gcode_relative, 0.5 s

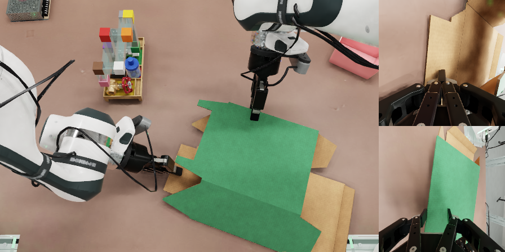R 371 -186 106, -61 8 -79, -77 16 61, 50. L 236 16 17, -11 -81 -58, -10 -57 81, 0. Camera 20 -6 834, 40 -1 -92, -1 -100 1

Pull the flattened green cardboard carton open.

T1 G91 G1 X0.0 Y0.0 Z0.0 A0.0 B0.0 C0.0 S50.2
T2 G91 G1 X-0.2 Y0.0 Z-0.6 A0.1 B0.0 C-0.1 S0.3
